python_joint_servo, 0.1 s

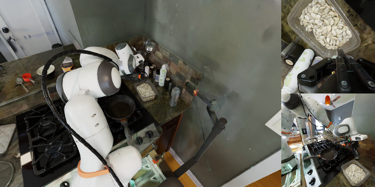R joints -2 27 -39 -108 -1 145 17, 518 -467 129, 2 -38 -92, 80 56 -22, 3. Camera -203 0 886, 57 -38 -73, -55 -84 0
arm.servo_j([-0.042, 0.480, -0.684, -1.883, -0.010, 2.537, 0.293])
arm.gripper.move(0.003)

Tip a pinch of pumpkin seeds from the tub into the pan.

arm.servo_j([-0.045, 0.483, -0.682, -1.880, -0.009, 2.540, 0.291])
arm.gripper.move(0.002)
